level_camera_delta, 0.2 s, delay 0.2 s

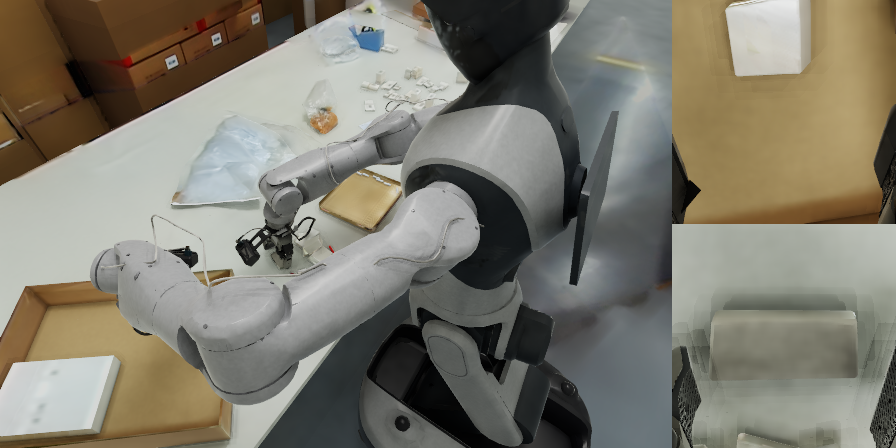R -162 859 649, -11 99 -5, -56 -2 83, 79. L -330 754 401, 3 98 19, 99 -1 -12, 80. Camera 874, 0 74 67, 100 0 0

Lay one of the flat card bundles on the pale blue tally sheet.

R500500499500500500501 L506471510514499499499
